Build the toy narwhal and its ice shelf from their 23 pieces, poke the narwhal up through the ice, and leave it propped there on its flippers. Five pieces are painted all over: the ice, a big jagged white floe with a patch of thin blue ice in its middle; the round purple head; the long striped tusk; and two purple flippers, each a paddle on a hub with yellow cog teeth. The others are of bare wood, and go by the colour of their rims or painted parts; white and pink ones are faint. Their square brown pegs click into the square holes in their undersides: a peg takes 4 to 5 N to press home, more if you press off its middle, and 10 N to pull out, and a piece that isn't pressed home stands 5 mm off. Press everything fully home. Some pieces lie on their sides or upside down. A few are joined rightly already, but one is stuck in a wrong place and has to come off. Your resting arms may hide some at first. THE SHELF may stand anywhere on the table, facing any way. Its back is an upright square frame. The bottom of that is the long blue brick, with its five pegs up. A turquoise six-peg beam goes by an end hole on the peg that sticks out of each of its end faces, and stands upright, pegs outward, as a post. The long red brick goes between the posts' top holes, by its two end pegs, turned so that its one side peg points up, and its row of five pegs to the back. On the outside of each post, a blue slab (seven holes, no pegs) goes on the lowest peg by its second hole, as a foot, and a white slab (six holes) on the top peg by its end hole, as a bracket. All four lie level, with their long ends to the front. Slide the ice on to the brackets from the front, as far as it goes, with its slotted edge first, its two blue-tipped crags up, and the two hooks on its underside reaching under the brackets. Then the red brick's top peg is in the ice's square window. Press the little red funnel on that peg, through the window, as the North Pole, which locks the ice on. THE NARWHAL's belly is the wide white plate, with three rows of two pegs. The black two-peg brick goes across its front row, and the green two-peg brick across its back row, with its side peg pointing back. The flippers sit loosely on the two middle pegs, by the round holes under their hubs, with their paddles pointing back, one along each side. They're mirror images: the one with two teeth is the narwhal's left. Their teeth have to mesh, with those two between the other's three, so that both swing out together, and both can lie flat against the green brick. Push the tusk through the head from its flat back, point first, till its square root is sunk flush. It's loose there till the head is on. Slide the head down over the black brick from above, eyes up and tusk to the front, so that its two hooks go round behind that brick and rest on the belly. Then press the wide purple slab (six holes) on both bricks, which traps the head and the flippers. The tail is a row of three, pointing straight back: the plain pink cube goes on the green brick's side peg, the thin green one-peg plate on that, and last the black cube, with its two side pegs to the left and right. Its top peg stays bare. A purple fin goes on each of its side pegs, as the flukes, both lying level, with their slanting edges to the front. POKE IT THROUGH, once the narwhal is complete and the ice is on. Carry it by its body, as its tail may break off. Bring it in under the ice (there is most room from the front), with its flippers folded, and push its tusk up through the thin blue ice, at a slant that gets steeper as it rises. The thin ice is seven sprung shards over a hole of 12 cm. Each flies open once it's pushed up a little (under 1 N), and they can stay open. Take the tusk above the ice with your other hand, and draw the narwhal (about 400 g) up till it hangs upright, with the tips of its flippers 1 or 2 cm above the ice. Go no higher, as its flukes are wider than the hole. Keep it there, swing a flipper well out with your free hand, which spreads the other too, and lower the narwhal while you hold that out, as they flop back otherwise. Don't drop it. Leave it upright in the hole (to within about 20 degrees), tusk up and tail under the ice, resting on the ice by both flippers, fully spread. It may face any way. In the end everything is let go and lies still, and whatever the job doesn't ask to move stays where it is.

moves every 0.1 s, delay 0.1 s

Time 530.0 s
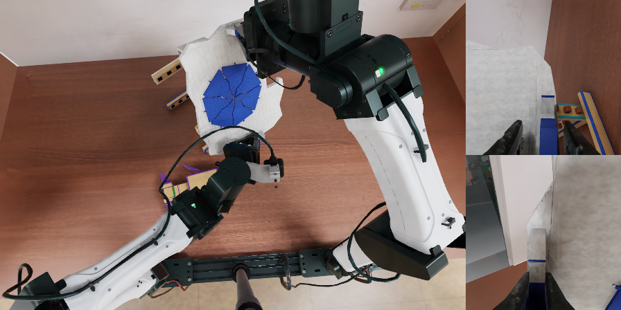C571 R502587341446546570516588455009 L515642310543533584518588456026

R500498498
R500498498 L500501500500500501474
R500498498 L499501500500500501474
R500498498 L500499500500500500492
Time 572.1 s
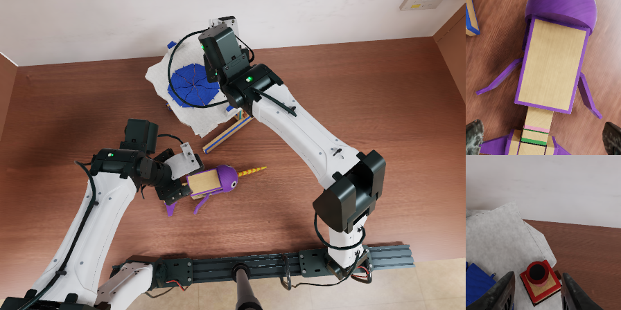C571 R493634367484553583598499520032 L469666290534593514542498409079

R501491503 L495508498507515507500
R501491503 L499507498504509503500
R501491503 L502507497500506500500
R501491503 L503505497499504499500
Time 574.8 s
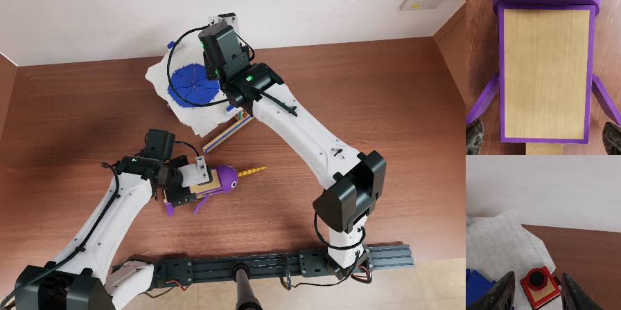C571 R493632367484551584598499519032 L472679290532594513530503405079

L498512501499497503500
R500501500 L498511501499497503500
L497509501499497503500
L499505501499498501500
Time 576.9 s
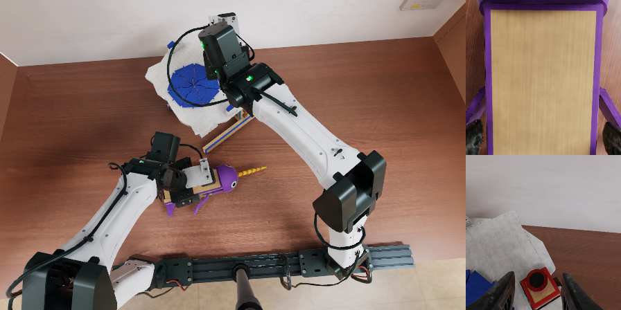C571 R493632367484551585598499519032 L474683290533594512529502404079

L499500500500500500460
L499500500500500500460
L499500500500500500460
L499500500500500500460
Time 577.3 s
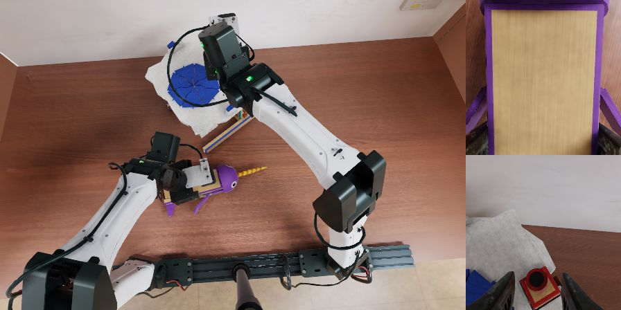C571 R493632367484551584598499519032 L474683290533594512529502404063

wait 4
R506489497501498504500 L502480505503500500490
R511479496502497508500 L502461511506500499490
R510475489502494510500 L502447513508500499490
R510469487504493512500 L503436518512500498490
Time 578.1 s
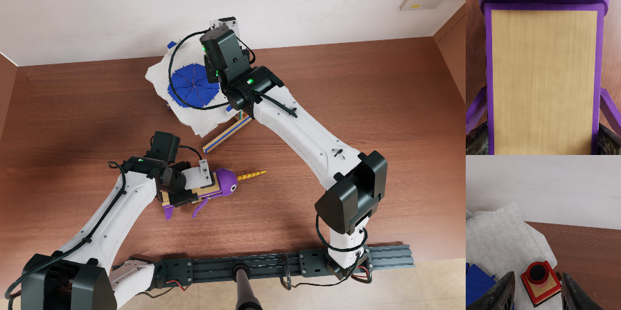C571 R493633366481551584598502521032 L473679288532595507529497404063

R509473484504491513506 L481440522512492501490
R506481481502489513506 L458450523511485505490
R505486480501489513506 L445463522507482506490
R504486480501488513500 L444471520504483506490
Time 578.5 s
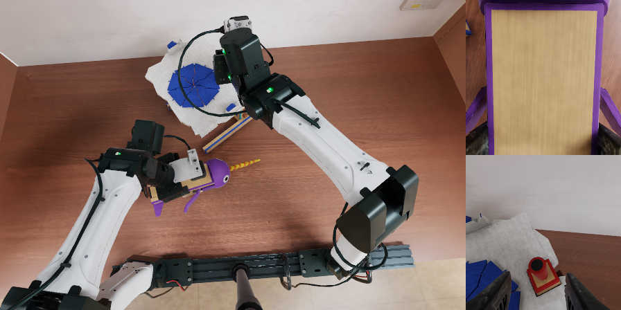C571 R496628361468544584595512529039 L463667291527595513540501408063

R504484480501488514500 L449472519505486501490
R504484479501488515500 L452474519506488498490
R504483479501488515505 L451479519507491496490
R503485478500488515505 L452483520508493494490
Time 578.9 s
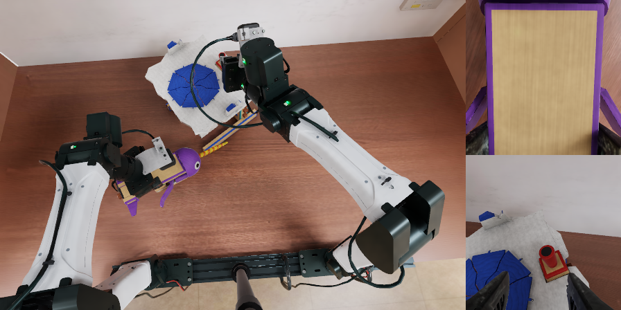C571 R498626356455538581589522539042 L445663293523596516555500417063

R503485478500488515506 L451491524512497493490
R503485478500488515500 L450496527515499492490
R503485477500487514500 L451500524517501491490
R503486477500487514500 L451501522518502489490
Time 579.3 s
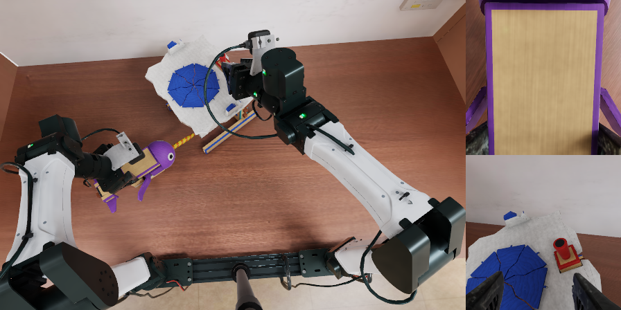C571 R499623350443530576582532548048 L427668297529593523562500422063

R502486478500488514500 L458496514518501487490
R502487479499488513500 L462492509518500487490
R502489482499490511500 L469483507518498489490
R502489484499491510500 L474477506517497491490
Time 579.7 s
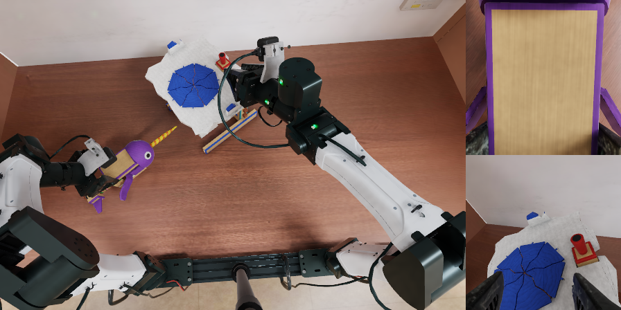C571 R500621345433522571573539556048 L412672295540586532565498424063

R501490487499493508500 L482475508515497494490
R502491490499494506500 L487476509513498496490
R499498495498497504500 L499484510510499496490
R496505498496499502500 L507492509507501495490
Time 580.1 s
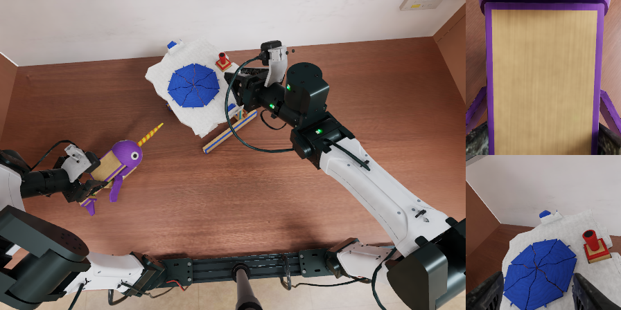C571 R500621343429520567568543559048 L408670293543582538566501425063

R496506499496499501500 L508493509506501495490
R495507500496499501500 L508495509505500496490
R496507500497499501500 L507493508505499496490
R496507500497499501500 L506491508505499497490
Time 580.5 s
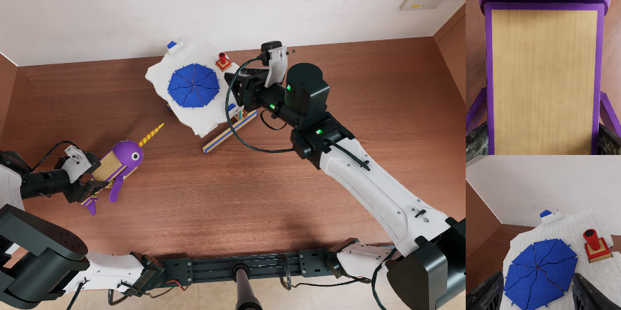C571 R500621343429520567568543559048 L409671294544581538565501424063

R496507500497499501500 L505490508505499497490
R496506500497499501500 L505490509505499497490
R496506500497499501500 L505490509505499497490
R497505500497499501500 L505490508505499497490
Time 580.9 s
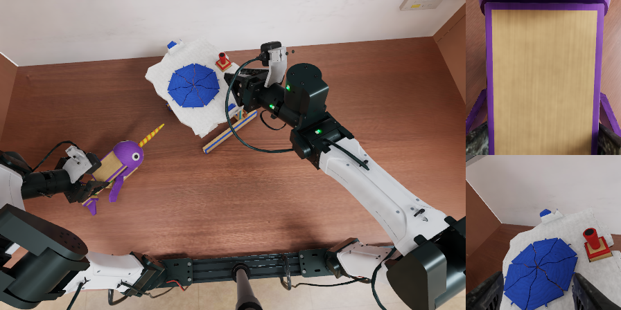C571 R500622343429520567568544559048 L409671294544581538565501424063

R497503499 L505490508505499497490
R497503499 L505490508505499497490
R497504499 L504490508505499497490
R497503499 L504490508505499497490
R497503499 L504490509505499497490
R497504499 L504490509505499497490
R497504499 L504490508505499497490
R497503499 L505490509505499497490
R497504499 L504490509505499497490
R497503499 L504490508505499497490
R494492509501500497495 L504490508505499497490
R491481518503500493495 L504490509505498497490
R488478533505502487484 L502495504503499498490
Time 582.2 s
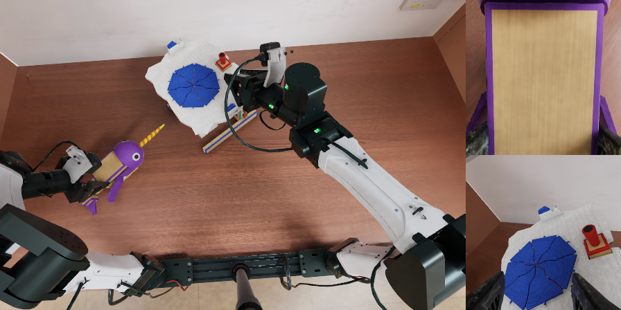C571 R499623345430525567570544557044 L409671294544581538565501424063

R487475542507503483486 L501500500500500500490
R488488548505504476478
R489499552502504472484 L500498501
R492505545502503471484 L501495503
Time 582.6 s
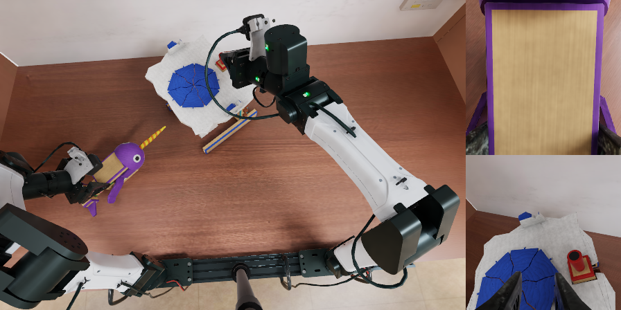C571 R495623359440543568580527553015 L409673293544582536564500423063

R494505537502501473491 L501494504
R496503525503499477500 L501494504502499499490
R496500518504498481500 L501494505503499499490
R497498511503498486500 L501494505503499498490
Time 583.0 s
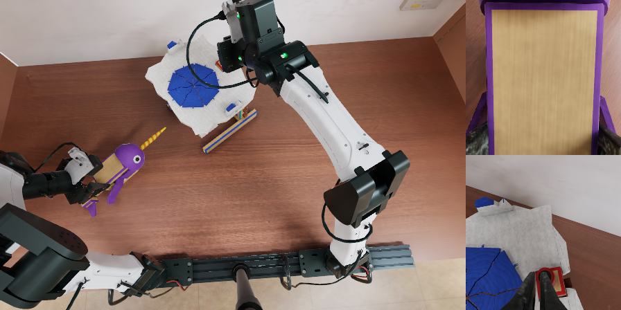C571 R493628368454559566585507553003 L409673292543583536564500423063

R497497507503498490500 L501494505503499498490
R498502505502499495500 L502494505503499498490
R499509503500500497500 L502493505503499498490
R498509502 L502493505503499498490
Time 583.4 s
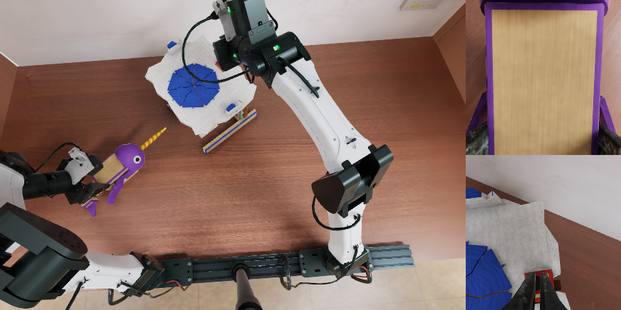C571 R493629369459562567585500553003 L409673292544583536564500423063

R498510502 L502493505503498498490
R497510501 L502493505503498498490
R497510501 L502493505502498498490
R497509500 L502492505503499498490
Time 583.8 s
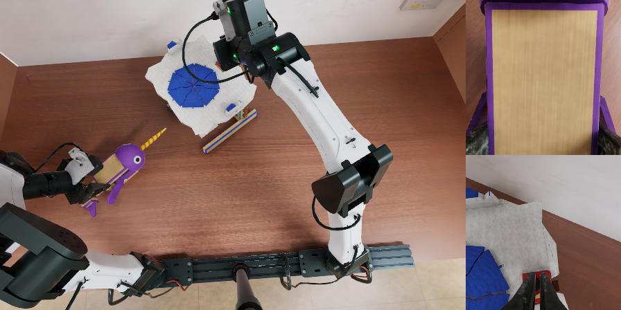C571 R493630369459562567585499553003 L409673292544582536564500423063

R497508500 L501492505503498499490
R497508500 L501492505503498499490
R497506500 L501492505503498498490
R497506500 L501492505503498498490
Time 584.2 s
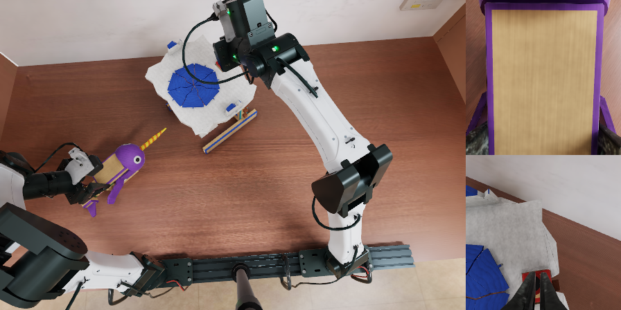C571 R493631369459562567585499553003 L409673292544582536564500423063

R498505501 L501492505503499498490
R498505501 L502492505503499498490
R498505501 L502492505503499498490
R498504501 L502492505503498498490
R499504501 L502492505503498498490
R498503500 L502492505502498498490
R498503500 L502492505503499498490
R499503500 L502492505503498498490
R499503501 L501492505503498498490
R498503501 L502492505502498498490
R498503500 L502492505503498498490
R498503500 L501492505503498498490
R499503500 L502492505503498498490
R499503500 L502492506503499498490
R507498502500501501500 L502492506503498498490
R516493504502503502500 L502492506503498498490
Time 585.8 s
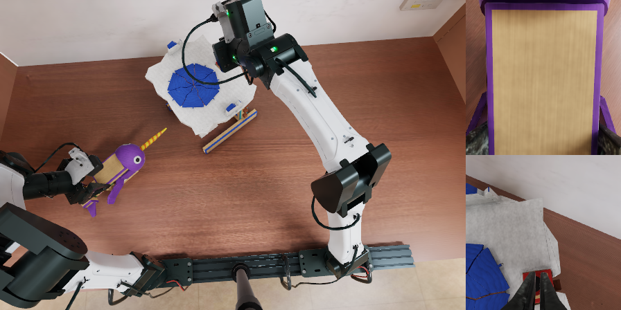C571 R493632369459563566585499553003 L409673292544582536564500423063

R515495504502503502500 L502491507503496497490
R513494501502502502500 L503491507502495495490
R512499499500502501500 L503490508502495495490
R512512496496502499500 L503490508503495495490
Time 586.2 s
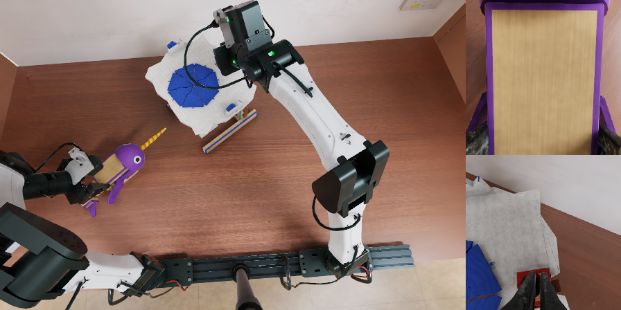C571 R493636370460563566585499552003 L409673292544582536564499423063

R512526496493502497500 L503490508504495496490
R511529496492502497500 L503489508504496496490
R511543495488501495500 L504489509504496496490
R512557493484501493500 L504489509504496496490
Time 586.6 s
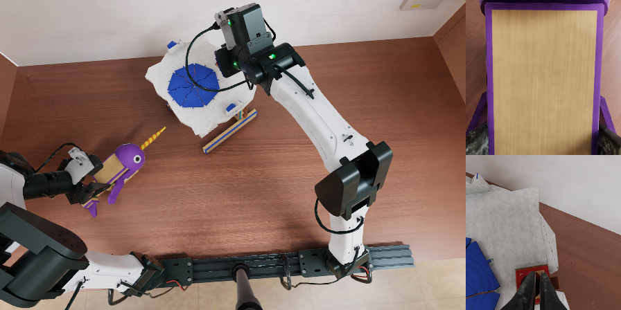C571 R494637370460563567585499552003 L409673292544582536565499424063

R512571492481501492500 L504489509505496495490
R512572492481501491500 L504489509505496495490
R511571492481501492500 L504489509505497496490
R511571492481501492500 L503489508504497496490
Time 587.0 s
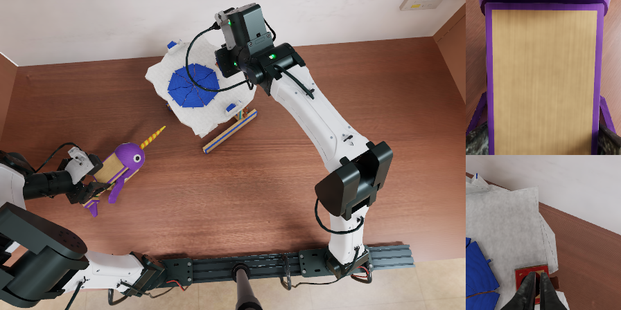C571 R494637370460563567585499552003 L409673293544582537565499424063

R511571492481501492500 L503490508504497496490
R512571492481501492500 L503490508504497496490
R512571492481501491500 L503489508504497496490
R511571492481501491500 L503490508504497496490
R511571493482501492500 L503490508504497496490
R511570492482501492500 L503489508504497496490
R511571492481501491500 L503490508504497496490
R504579489480499490500 L503489509504497496490
R504579489480499490500 L503489508504497496490
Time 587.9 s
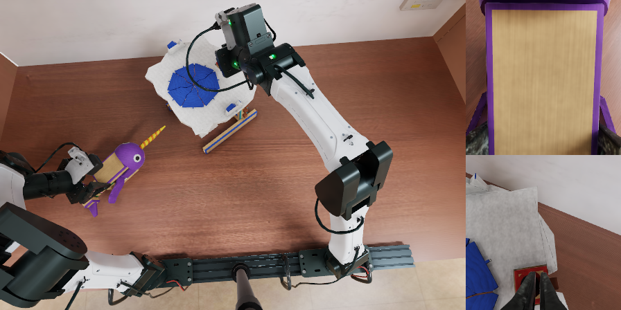C571 R494637370460563567585499552003 L409673293544582537565499424063

R505579489480500490500 L503489508504497496490
R507577490480500491500 L503489508504497496490
R508576489480500491500 L503489509504497496490
R508576489480500491500 L503489509504497496490
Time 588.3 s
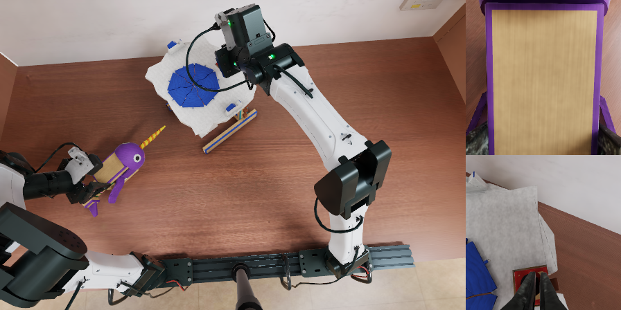C571 R494638371460563567585499552003 L409673293545581537566499425063

R507576489480500491500 L503490508504497497490
R507576489480500491500 L502491507503497497490
R507576489480500491500 L502491506503498498490
R508576489480500491500 L502491506503498498490
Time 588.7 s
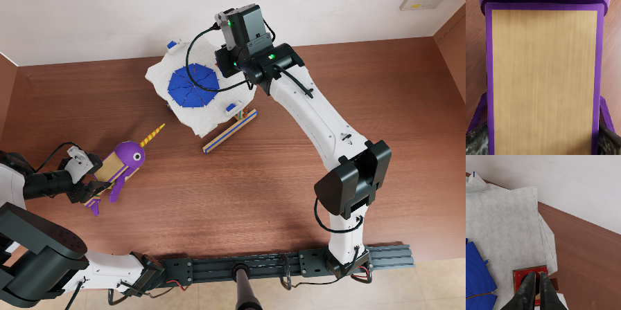C571 R494638371460563567585499552003 L410673293545581538566498425063

R507576489480500491500 L502491506503498498490
R507576489480500491500 L502491506503498498490
R507576489480500491500 L502491506503498498490
R508576489480500491500 L502491506503498498490
R500500500500500500500 L500500500500500500490
L500500500
R502505499
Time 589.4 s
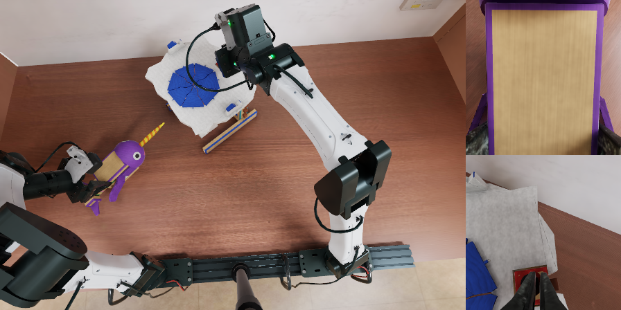C571 R494638371460563567586499552003 L410672294546580539567498426063

R502505499
R505489497499500502500
R508472495501500504500
R510456492502499507500
R510441490504499510500
R510447483506498516510
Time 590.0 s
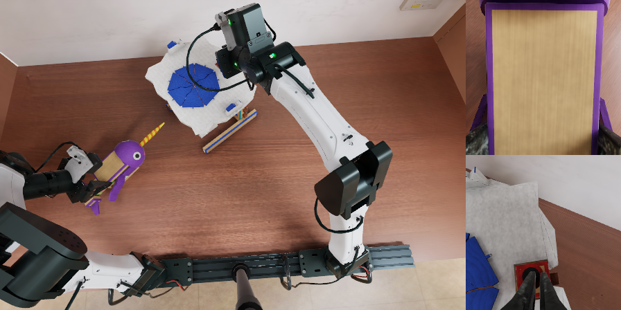C571 R494637369460565565585500553003 L410672294545580539567498425063

R511457475506498521510
R512469465503497523519
R511479463500497523514
R509482463500497524520
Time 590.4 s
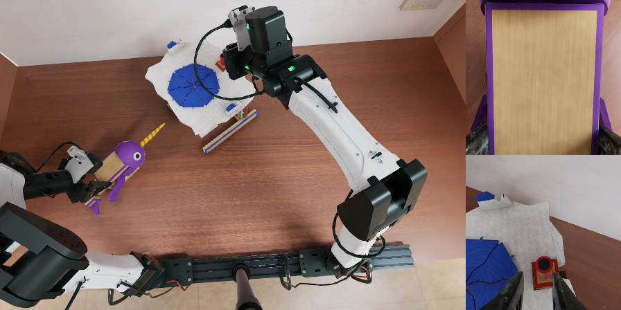C571 R497628361447550569583513555025 L410673294545581538566498425063

R509480463500496524514
R509478462500496524517
R509477463500496524511
R508481474499497518505
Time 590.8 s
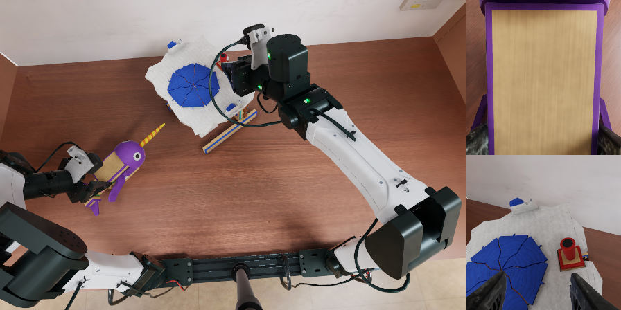C571 R498625351435534568576529558049 L410673294545581538566498425063

R507483477498497516500
R507484479499497515500
R508485478499497515500
R508484483500498512500
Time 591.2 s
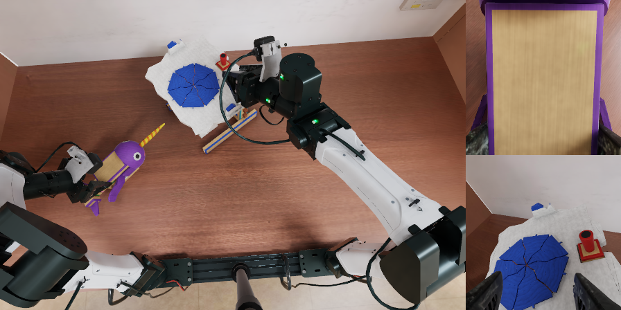C571 R499623344429525566570539560049 L410673294545581538566498425063

R505489490499499508500
R503494495498500504500
R502497498498500503500
R500498499498500502500
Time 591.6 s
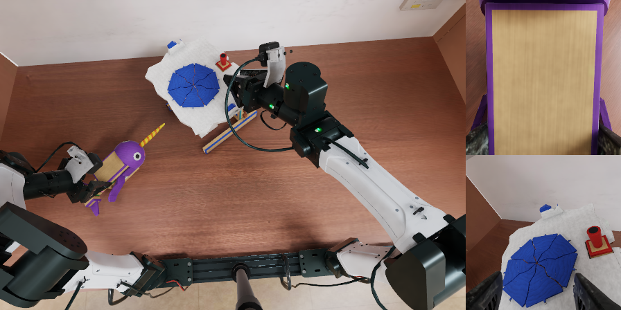C571 R500623343428522566568543559049 L410673294545581538566498425063

R499500499
R498501499
R498503500498500500500
R499503500
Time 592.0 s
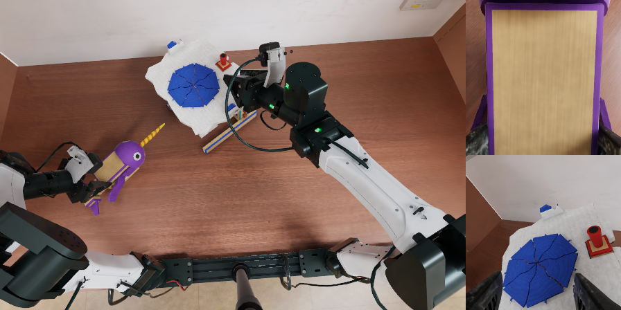C571 R500623343428522566568544559049 L410673294545581538566498425063

R499503500
R499502500
R499502500
R499502500
R499502500
R499502500
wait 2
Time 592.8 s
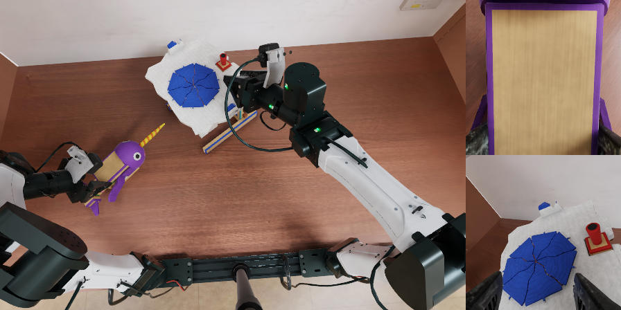C571 R500624343428524566568544558049 L410673294545581538566498425063

R499497500
R499497500
R499496500
R499497500
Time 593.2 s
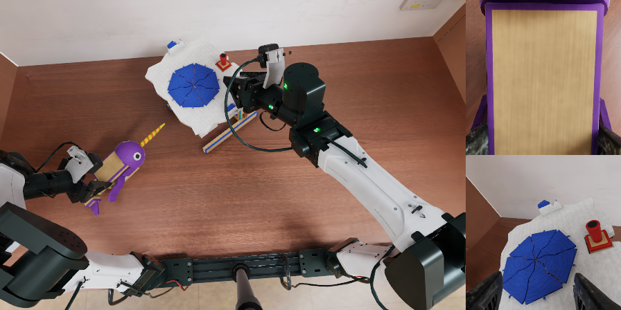C571 R499625342428524565568545558049 L410673294545581538566498425063

R499496500 L511495510503498499490
R500496501 L521490520505497499490
R500496501 L521490517504497498490
R500496501 L526491517504496495490
R500496501 L529495520505496494490
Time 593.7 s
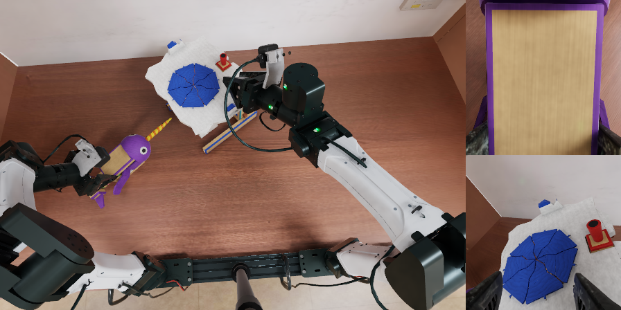C571 R499625342428524565568545558049 L415671299544580541565503424063

R500496501 L535497524504496493490
R500496501 L539495526504496491490
R500496501 L538493526503496491490
R500496501 L534493523502495491490
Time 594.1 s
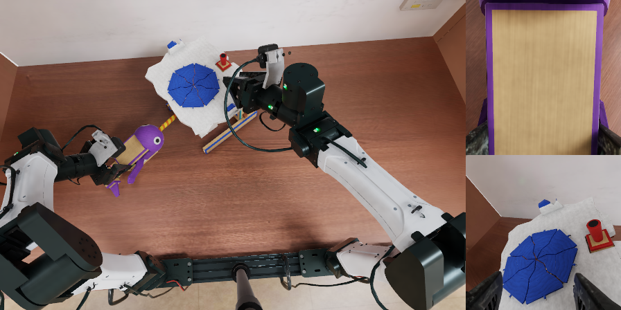C571 R499625342428524565568545558049 L425672309546577545564506424063

R500496501 L526494515501495492490
R500496501 L521494512501495492490
R500496501 L518494511501496493490
R500497500 L518494511501497494490
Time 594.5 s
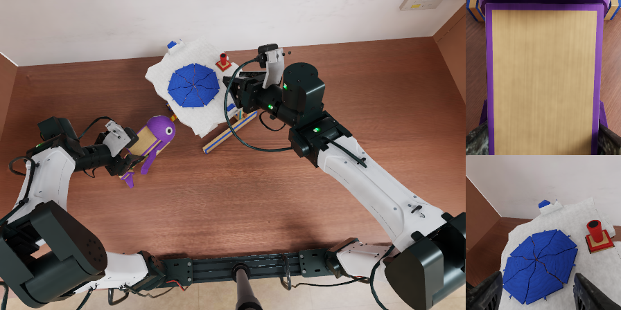C571 R499624343428524565568545558049 L432671314548575546566504425063

R500498500 L517494509501497494490
L514495507501497495490
L510495505501497495490
L507498502501499496490
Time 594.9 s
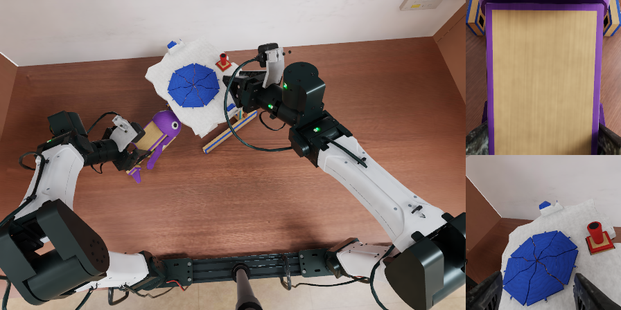C571 R499624343428524565568545558049 L436671317549574547567502426063

L505501501501500497490
L504504500
L504504500
L504505499500501497490
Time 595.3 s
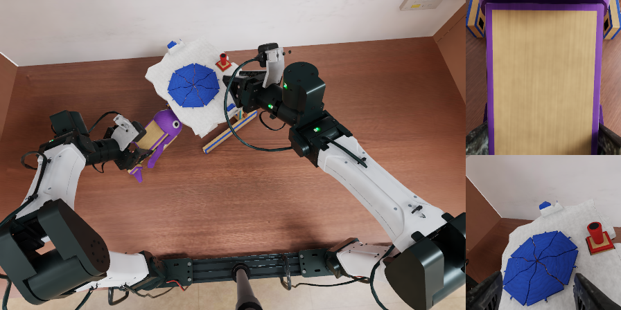C571 R499624343428524565568545558049 L436671317549573547567502426063

L504505500500501497490
L503504500500501497490
L504504500500501497490
L503504500500501497490
L503504500500501497490
L503504500500501497490
L503504500500501497490
L503504500500501497490
L503503500
